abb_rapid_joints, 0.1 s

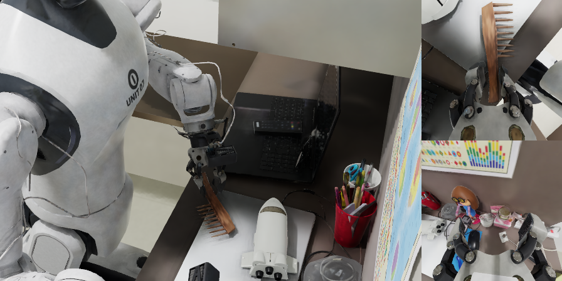R joints -85 -76 122 -127 -50 -27 60, 459 -347 276, 94 25 -25, 25 -97 1, 120. L joints 118 -54 -81 -138 67 -22 -56, 229 149 51, 35 -46 -82, -79 -61 0, 27. Camera 536 -710 967, -26 72 -64, 94 34 0
T_ROB_R: MoveAbsJ [-85.5,-76.5,121.6,-127.5,-49.6,-26.6,60.3], vmax, fine, tool0;
T_ROB_R: g_MoveTo 120.2;
T_ROB_L: MoveAbsJ [118.2,-54.1,-81.1,-137.8,66.5,-21.9,-56.0], vmax, fine, tool0;
T_ROB_L: g_MoveTo 26.6;

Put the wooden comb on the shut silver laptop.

T_ROB_L: MoveAbsJ [105.2,-53.6,-75.4,-134.0,60.5,-28.5,-61.9], vmax, fine, tool0;
T_ROB_L: g_MoveTo 0.0;
